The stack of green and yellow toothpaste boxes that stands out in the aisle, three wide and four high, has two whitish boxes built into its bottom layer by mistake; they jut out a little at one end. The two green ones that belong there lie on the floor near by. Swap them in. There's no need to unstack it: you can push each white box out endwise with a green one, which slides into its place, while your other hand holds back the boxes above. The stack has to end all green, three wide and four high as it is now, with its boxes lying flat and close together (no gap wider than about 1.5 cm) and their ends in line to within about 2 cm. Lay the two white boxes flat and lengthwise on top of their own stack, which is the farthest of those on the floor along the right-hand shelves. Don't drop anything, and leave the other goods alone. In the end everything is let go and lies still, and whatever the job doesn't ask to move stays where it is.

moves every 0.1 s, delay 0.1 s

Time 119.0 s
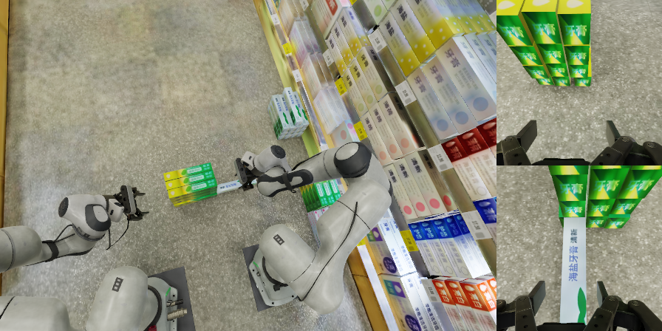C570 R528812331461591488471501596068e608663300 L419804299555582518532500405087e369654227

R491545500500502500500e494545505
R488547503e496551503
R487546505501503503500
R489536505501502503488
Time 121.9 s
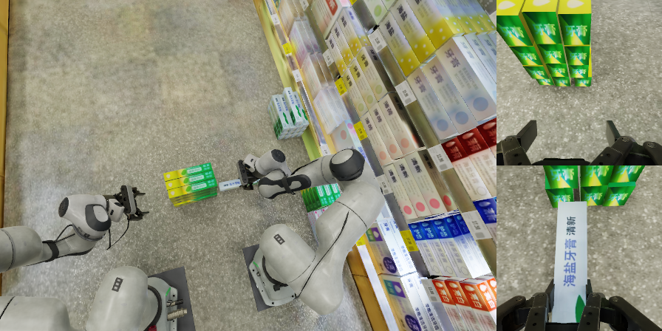C570 R533824336461592491477500597038e611674298 L420804299555582518532500405087e369655227

R527441547499520502490
R525436545498522501490
R523434542497522500490
R522434540496522500490
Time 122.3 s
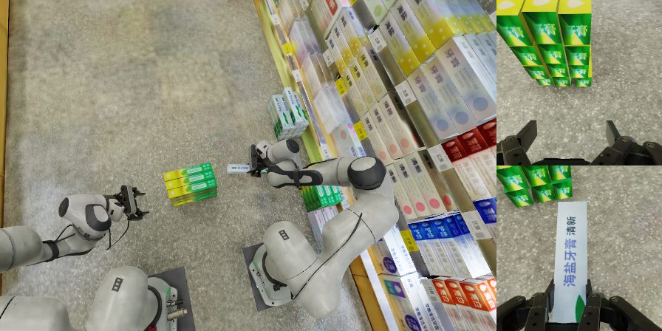C570 R542810353459591502499497600038e619669291 L420804299555581518532500405087e369655227

R523438541496523500490
R525442543496524500490
R524453540497523500490
R521462536497521500490e500478495
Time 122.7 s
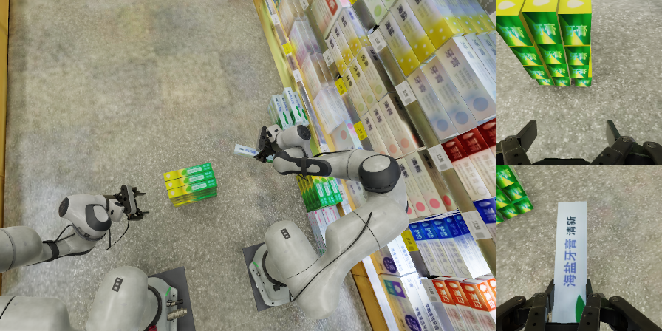C570 R550794368460591511522498597038e620659288 L420804299555581518532500405087e369655227

R519470535498519501490e499486497
R518477537498519502490
R519481540498519502490
R518484539498518502490
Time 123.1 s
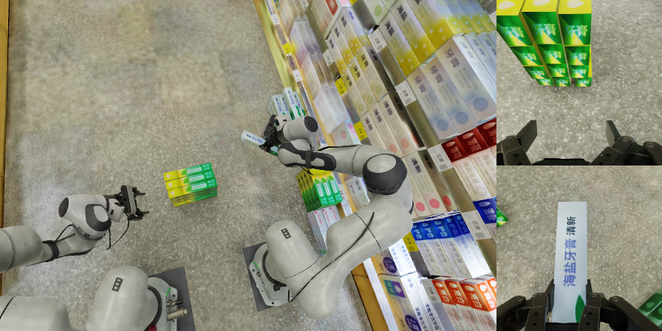C570 R557786379464592518541499591038e619654288 L420804299555581518532500405087e369655227

R517487542499519501490
R516489545499520501490
R514492544499518501490
R515494547500519501490
